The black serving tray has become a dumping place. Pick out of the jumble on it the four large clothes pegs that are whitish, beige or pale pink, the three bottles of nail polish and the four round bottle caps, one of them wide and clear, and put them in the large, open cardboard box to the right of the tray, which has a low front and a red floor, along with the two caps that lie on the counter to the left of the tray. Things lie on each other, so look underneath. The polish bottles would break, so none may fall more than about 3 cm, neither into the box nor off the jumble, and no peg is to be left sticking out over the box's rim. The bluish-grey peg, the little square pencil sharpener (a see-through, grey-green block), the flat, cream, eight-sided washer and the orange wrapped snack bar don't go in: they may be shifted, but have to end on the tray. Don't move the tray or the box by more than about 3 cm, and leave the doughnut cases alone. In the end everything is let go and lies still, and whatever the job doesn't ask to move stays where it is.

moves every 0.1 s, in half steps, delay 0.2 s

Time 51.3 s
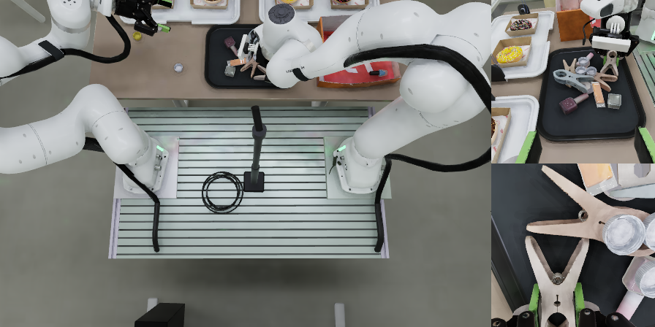C578 R523776391500600500527499596032e598642328 L443726414590544498498500400088e341673306

R504406496
R517392500
R534392503
R540424506
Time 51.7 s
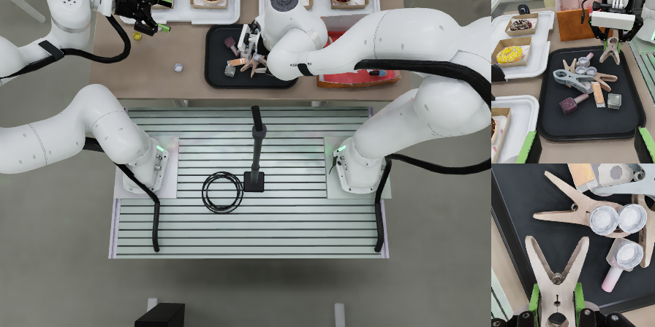C578 R524758391501600501527499596032e605642319 L443726414590544498498500400088e341673306

R534452503
R516486502
R507494501
hold
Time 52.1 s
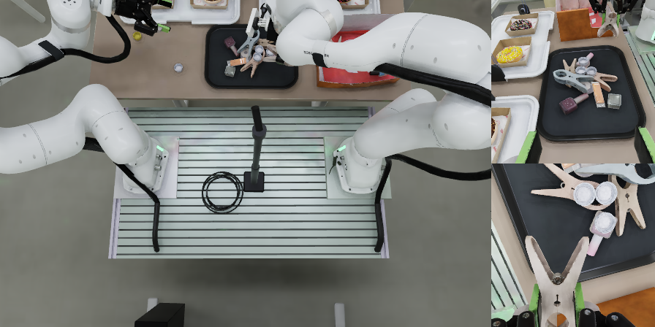C578 R531747393500600501527499596032e612642312 L443726414590544498498500400088e341673306

hold
R527492507499514501490
R554482518499530501490
R572478522500536500490
R565482518500536500490
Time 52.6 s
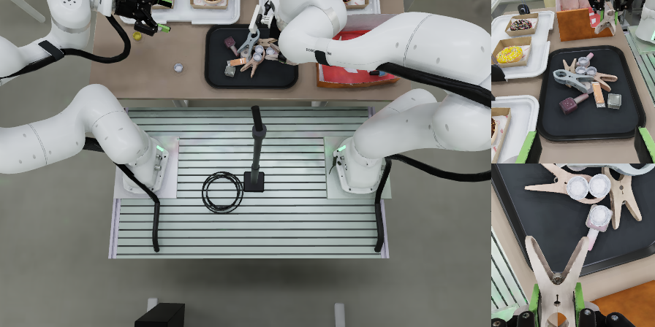C578 R536745395500600500538500592032e613643309 L443726414590544498498500400088e341673306

R562490518500534500490
R566490522500534500490
R568492521500534500490
R565494521500534500490
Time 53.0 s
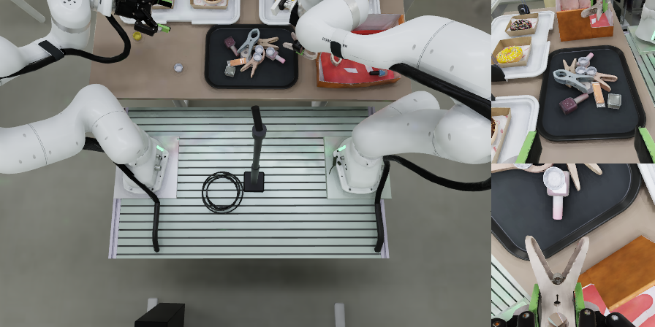C578 R550742399500600500562500579032e615645303 L443726414590544498498500400088e341673306

R566498522500534500490
R566498522500534500490
R566498522500536500490
R568498521500534500490
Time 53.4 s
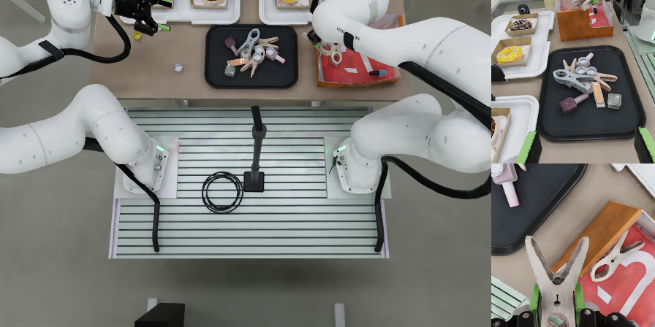C578 R563741404500600500580500560032e615646299 L443726414590544498498500400088e341673306

R566500522501534499490
R565500521500534500490
R565502521500534500490
R566502522500534500490
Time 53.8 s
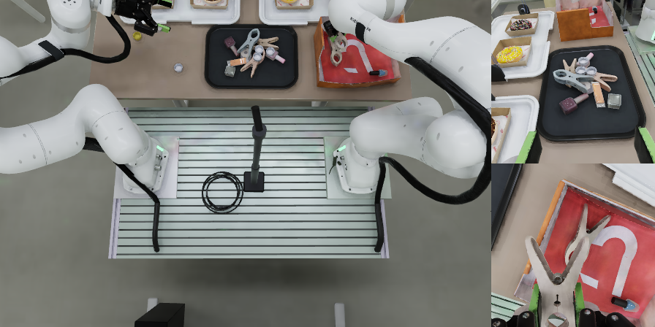C578 R577741409500600500593500536032e613647297 L443726414590544498498500400088e341673306

R563516522500532500490
R558526522500532500490
R542550517500522500490
R528562512501514499490
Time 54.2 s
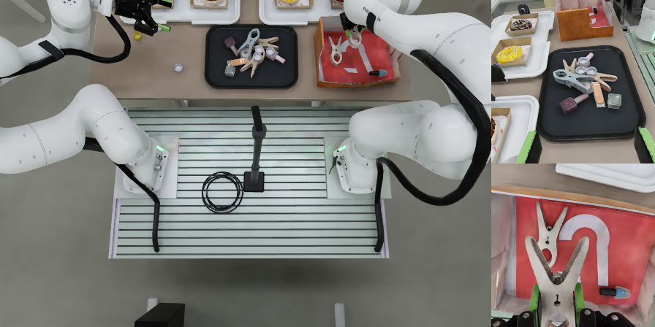C578 R591744413500600500599500511032e610646299 L443726414590544498498500400088e341673306

R520566509501512499490
R514566506500506500490
R504562504
R499558501
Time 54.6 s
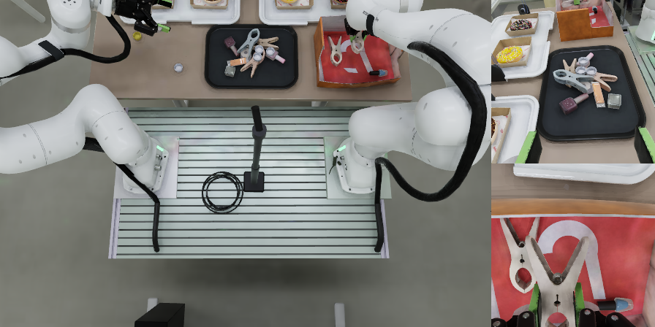C578 R596757415500600500600500503032e608644305 L443726414590544498498500400088e341673306

R499542501
R499532501
R499528501
R499526501
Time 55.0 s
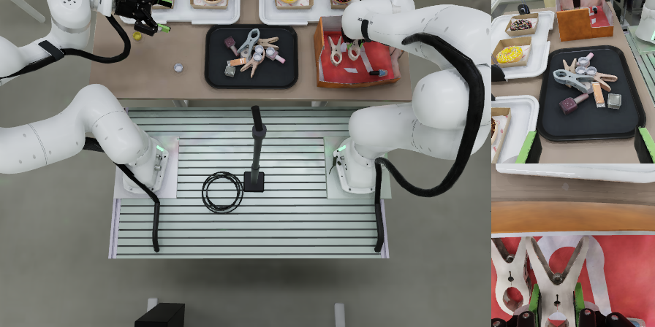C578 R596767415500600499600500503032e607642312 L443726414590544498498500400088e341673306

R499520501
R499514501
R497514500
R497514500
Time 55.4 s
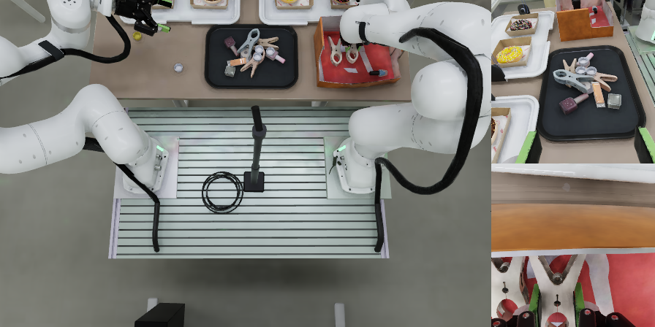C578 R596771415500600499600500503032e607642316 L443726414590544498498500400088e341673306

R499516501
R499512501
R500506500
hold
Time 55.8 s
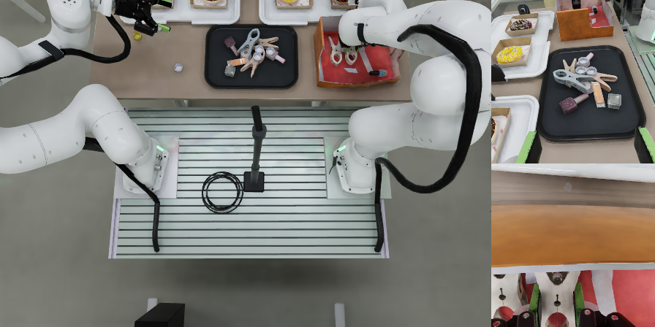C578 R596774415500600499600500503032e606641318 L443726414590544498498500400088e341673306

hold
hold
R500500500500500500516
R499500499500500500516
R500498500500500500516
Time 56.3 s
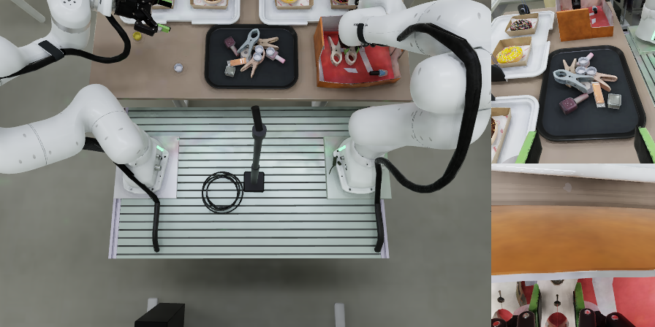C578 R596774415500600499600500503032e606641318 L443726414590544498498500400088e341673306

R500498500500500500510
R500452500
R499406499
R496372499
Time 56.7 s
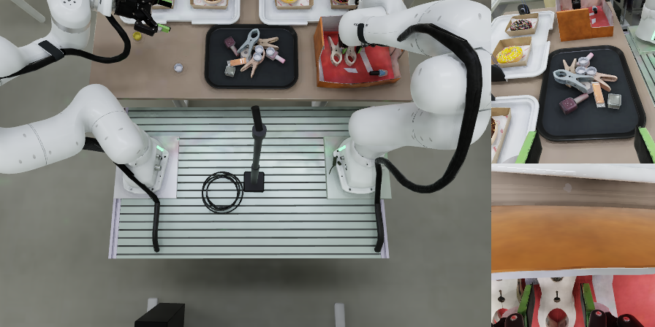C578 R596772416500600500600500503048e607642314 L443726414590544498498500400088e341673306

R493382496
R463408502500496500500
R433418506500492500500
R418456505499492499500
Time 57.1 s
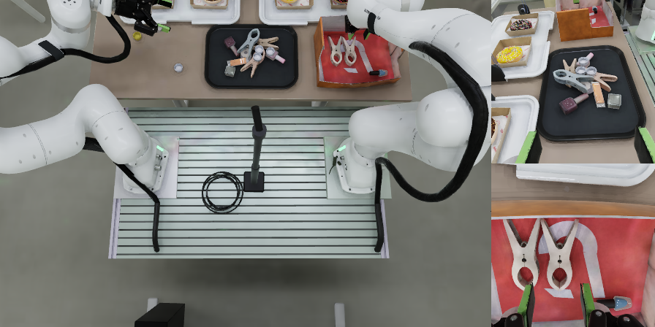C578 R593747416500600501600500505048e609644303 L443726414590544498498500400088e341673306

R426486505497494500500
R432504508499494501500
R428498509500492500500
R426496508500492500500
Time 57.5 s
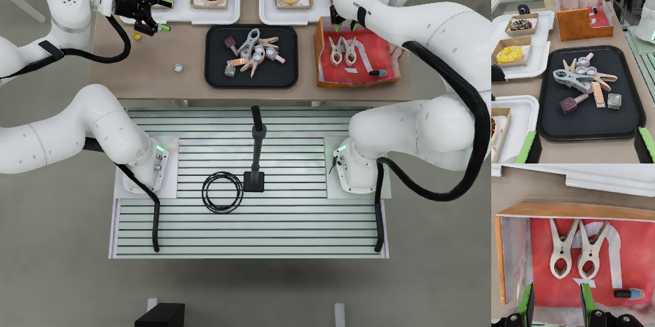C578 R577742417500600500599500511048e608644304 L443726414590544498498500400088e341673306

R428500506499492501500
R431502509499492501500
R429500508500494500500
R426500508500494500500
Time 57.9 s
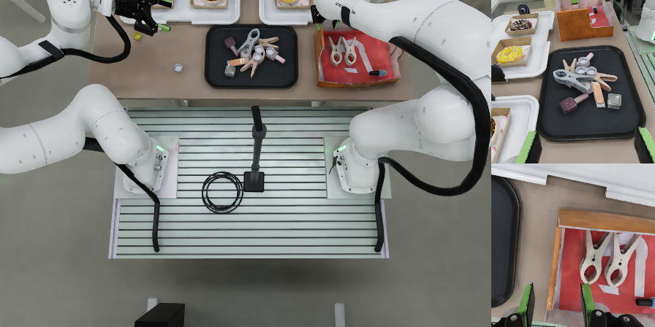C578 R563741418500600500599500517048e607643310 L443726414590544498498500400088e341673306

R426500508500492500500
R428500509500492500500
R429500508500492500500
R429500508500492500500
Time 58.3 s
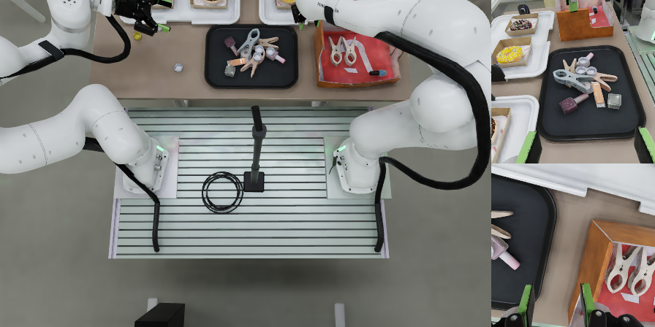C578 R547741419500600500597500523048e604642317 L443726414590544498498500400088e341673306

R428500509499492499500
R428500509499494499500
R429500508499494501500
R431498506500492500500
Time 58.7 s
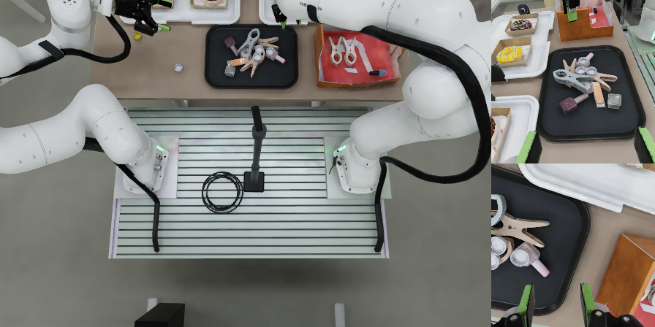C578 R532742421500600500596500528048e600641325 L443726414590544498498500400088e341673306

R429500508500492500500
R426502508499492499500
R429502508499492499500
R429502508499492499500
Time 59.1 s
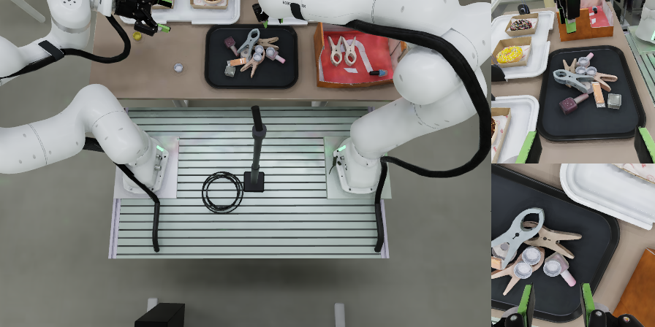C578 R518742422500600500594500534048e595642334 L443726414590544498498500400088e341673306

R431510506500492500500
R432518508500492500500
R432522508500492500500
R436530506500492500500
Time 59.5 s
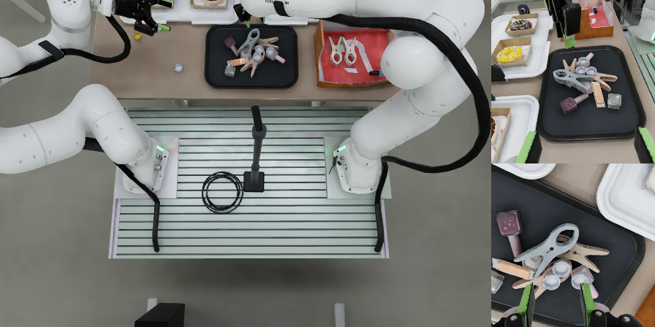C578 R504744423500600500592500540048e589645344 L443726414590544498498500400088e341673306

R446532508499494501500
R456532507499494501500
R463522505
R477512503
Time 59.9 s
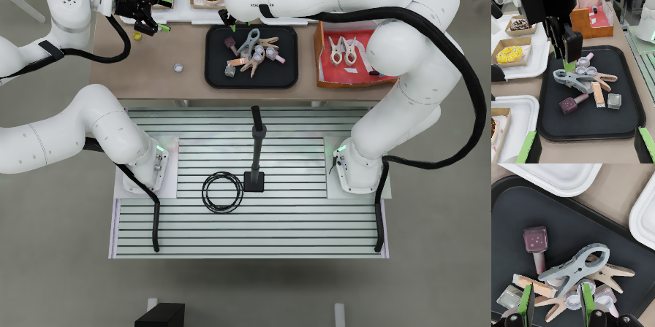C578 R493750424500600500589500545048e584648352 L443726414590544498498500400088e341673306

R483512503500498500500
R484512501
R482516501500496500500
R484512501
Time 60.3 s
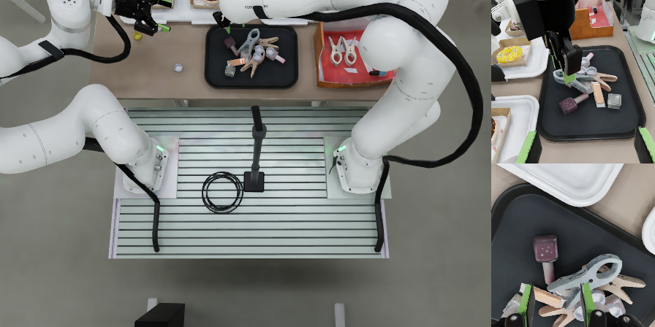C578 R489753424500600500589500546048e581651355 L443726414590544498498500400088e341673306

R487510501
R487510501500498500500
R486512503
R487508501
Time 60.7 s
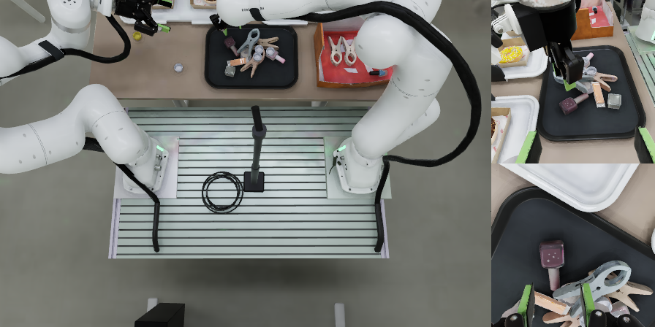C578 R486756424501600500588499548048e579652357 L443726414590544498498500400088e341673306

R493504501
hold
hold
hold
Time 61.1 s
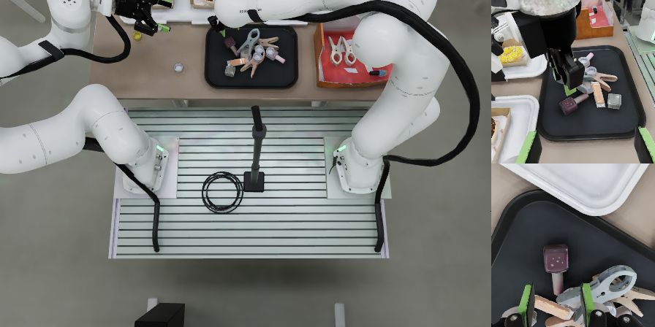C578 R485757425501600500588499548048e578653359 L443726414590544498498500400088e341673306

R497530500
R497558500
R497570500
R499544501
R500526500
R500526500
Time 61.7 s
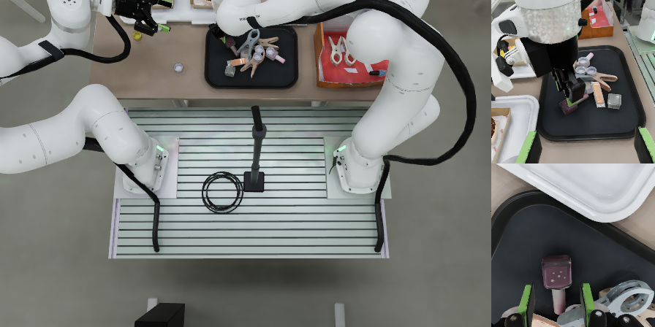C578 R485768425501600500588500548048e576656362 L443726414590544498498500400088e341673306

R500532500
R499524501
R500516500
R500514500
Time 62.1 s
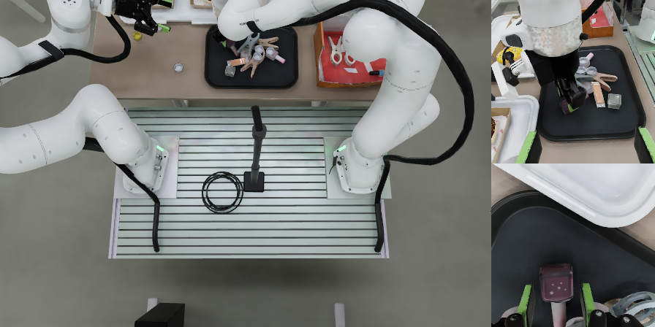C578 R485773425501600500588500548048e575657363 L443726414590544498498500400088e341673306

R500516500
R499514501
R499514499
R500510500
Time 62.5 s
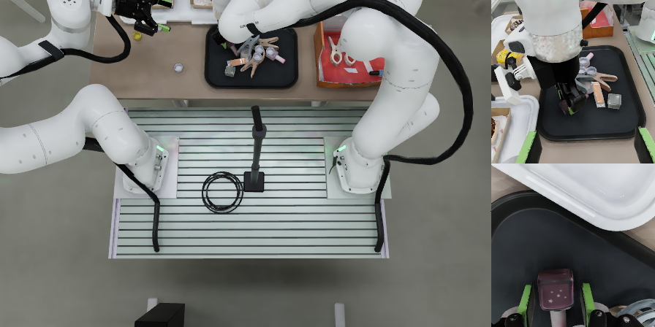C578 R485776425501600500588499548048e574658364 L443726414590544498498500400088e341673306

R500506500
hold
hold
hold
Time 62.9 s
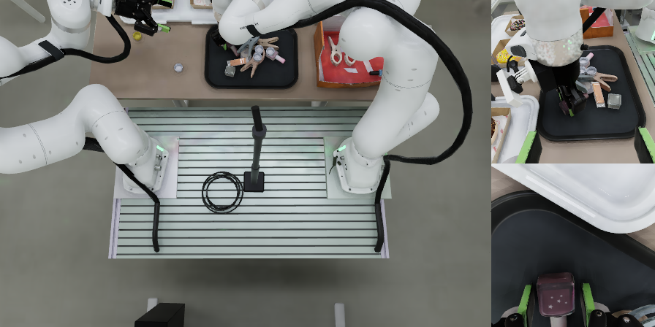C578 R485778424501600500588499548048e574658365 L443726414590544498498500400088e341673306

R501500501500498500460
R500498500500498500460
R500498500499500501460
R500498500499500501464
R500500500500500500465
